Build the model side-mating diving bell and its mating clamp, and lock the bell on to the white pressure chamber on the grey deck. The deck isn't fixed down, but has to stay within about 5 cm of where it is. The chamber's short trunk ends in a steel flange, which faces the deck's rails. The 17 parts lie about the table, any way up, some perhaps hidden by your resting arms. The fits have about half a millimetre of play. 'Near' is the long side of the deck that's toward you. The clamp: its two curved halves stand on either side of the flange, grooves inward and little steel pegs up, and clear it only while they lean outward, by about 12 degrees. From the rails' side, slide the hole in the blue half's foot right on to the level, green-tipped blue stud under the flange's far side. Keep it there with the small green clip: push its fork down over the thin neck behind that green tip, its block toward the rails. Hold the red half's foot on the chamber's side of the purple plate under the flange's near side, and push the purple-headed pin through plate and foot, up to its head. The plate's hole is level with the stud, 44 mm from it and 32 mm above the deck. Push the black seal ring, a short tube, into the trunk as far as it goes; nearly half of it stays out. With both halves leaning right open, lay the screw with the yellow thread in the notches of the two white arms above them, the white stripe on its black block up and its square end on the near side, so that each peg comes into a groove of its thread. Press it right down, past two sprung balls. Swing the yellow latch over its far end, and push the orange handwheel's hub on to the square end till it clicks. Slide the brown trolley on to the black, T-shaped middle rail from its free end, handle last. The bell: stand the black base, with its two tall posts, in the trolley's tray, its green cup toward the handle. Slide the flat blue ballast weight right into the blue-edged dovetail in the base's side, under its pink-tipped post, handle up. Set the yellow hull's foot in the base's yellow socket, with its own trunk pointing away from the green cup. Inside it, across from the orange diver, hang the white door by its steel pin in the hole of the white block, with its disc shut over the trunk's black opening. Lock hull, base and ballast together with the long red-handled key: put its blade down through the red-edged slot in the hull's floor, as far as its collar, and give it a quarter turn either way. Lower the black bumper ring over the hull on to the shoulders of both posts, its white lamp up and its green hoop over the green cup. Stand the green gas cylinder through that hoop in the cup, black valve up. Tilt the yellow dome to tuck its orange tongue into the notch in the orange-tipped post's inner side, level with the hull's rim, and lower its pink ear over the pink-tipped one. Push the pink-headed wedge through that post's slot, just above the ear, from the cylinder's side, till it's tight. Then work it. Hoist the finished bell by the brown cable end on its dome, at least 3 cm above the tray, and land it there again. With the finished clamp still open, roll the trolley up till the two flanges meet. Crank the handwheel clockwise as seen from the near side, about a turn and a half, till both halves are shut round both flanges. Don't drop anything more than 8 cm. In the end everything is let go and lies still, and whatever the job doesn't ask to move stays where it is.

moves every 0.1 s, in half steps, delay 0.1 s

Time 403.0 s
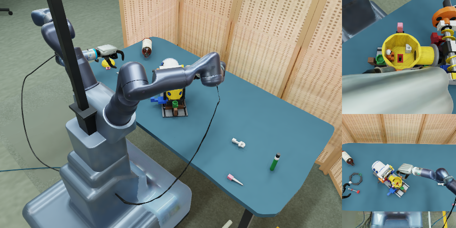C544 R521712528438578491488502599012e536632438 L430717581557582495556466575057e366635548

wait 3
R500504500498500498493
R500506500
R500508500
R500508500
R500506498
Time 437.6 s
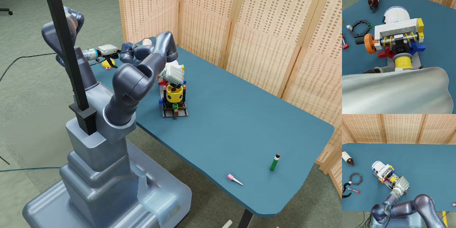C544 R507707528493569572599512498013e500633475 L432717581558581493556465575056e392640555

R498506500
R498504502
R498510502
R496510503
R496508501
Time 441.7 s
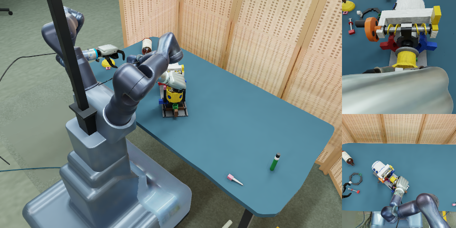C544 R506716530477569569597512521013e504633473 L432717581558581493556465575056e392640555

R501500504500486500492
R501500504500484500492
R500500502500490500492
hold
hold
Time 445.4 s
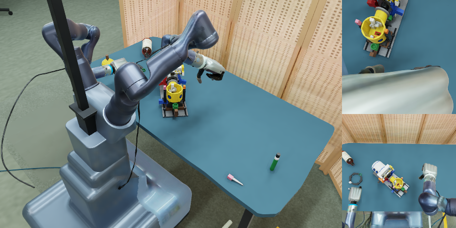C544 R546685502482592534591502541054e528598439 L437733572500594535579479557042e409655549

R558478461488496492500 L509508492512500518500
R560476460488496492500 L509508492512500520500
R554480463488496492500 L509506492512500518500
R551480466490498492500 L507504497514500522500
R549482467488498492500 L507502497517500525500e519516482
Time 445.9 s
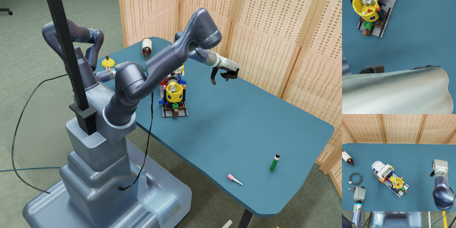C544 R561680492488597521589501546055e527591428 L438735571481586547583489554042e414659545

R534486477493500495500 L507500497511500516500e506512489
R525490483495500497500 L506504497509500515500
R527492481493498497500 L502504500515500524500
R521494484 L505504495509500515500
R508498490 L502512500504500509500
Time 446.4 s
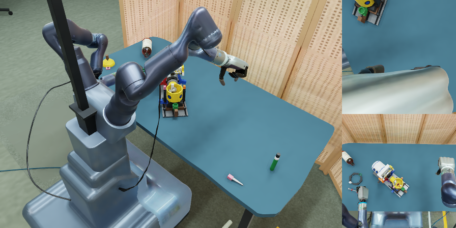C544 R568677488492598516588500548055e527589425 L439735571468576556585497553042e418661542

R503500495 L496518509506500511500
R503502495 L497518507505500507500
R503502495 L496516503
R503500495 L494514503e484508501
L494514503e480506502
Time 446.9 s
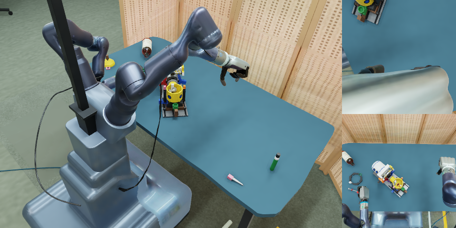C544 R568677488492598515588500548055e527589424 L439739572463572559585499553042e419664540

L497514505
L497512505
L498510502
L500506500
hold
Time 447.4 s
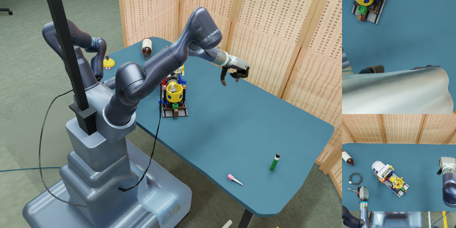C544 R568677487492598515588500547055e527589424 L438741574463572559585499553042e416665539

hold
hold
L498506500498502500500
L494510503498504500500
L491510506500506500500
L491508508
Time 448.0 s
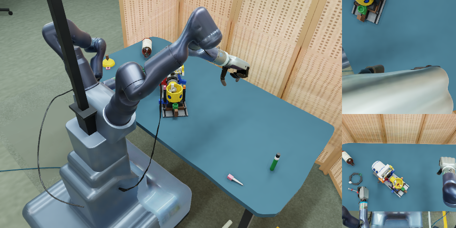C544 R568677487492598515588500547055e527589424 L437743573465573559586500552042e416666540

L491508506500504502500
L493510507
L494510509
L497506507
L496506503e484504503
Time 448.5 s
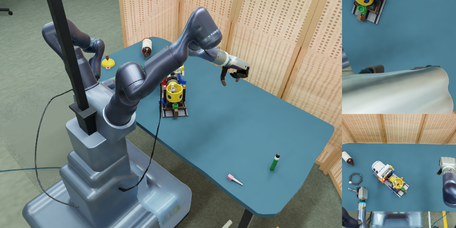C544 R568677487492598515588500547055e527589424 L436745576465572560587500550042e414666540

L496506503e482504501
L497506505
L499504506
L499504504
L498504502
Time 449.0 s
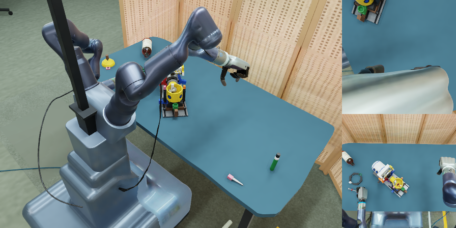C544 R568677487492598515588500547055e527589424 L435746576465572560587500550042e412667540

L498504502
L498504502
hold
hold
hold
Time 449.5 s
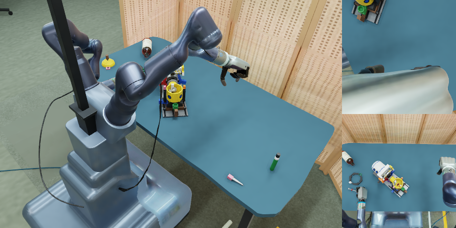C544 R568677487492598515588500547055e527589424 L435747577465572560587500550042e411667540

hold
L500500500500500500460
L500500500500500500460
L500500500500500500480
L500500500500500500480
L500500500500500500480
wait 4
L500478500
L500454500
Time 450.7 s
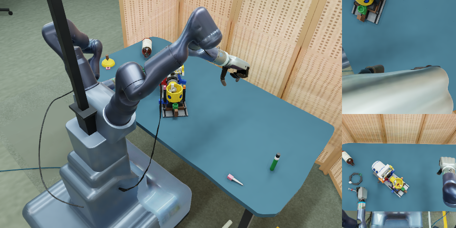C544 R568677487492598515588500547055e527589424 L435747577465572560587501549025e411666541

L519430505490502490490
L535422504480506479490
L544420506477508476490
L543426504475506476490
L545428502475506476490
